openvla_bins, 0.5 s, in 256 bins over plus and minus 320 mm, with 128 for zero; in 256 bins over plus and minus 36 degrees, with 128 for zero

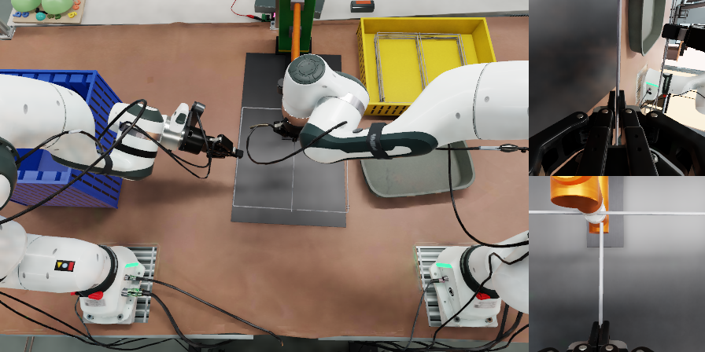R 91 -115 941, 3 25 97, 100 6 -5, 4. L -77 -66 948, 89 26 37, 44 -27 -86, 6. Camera 1041, -3 -33 -94

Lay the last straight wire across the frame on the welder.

128 128 128 128 128 128 0 128 128 128 128 128 128 0
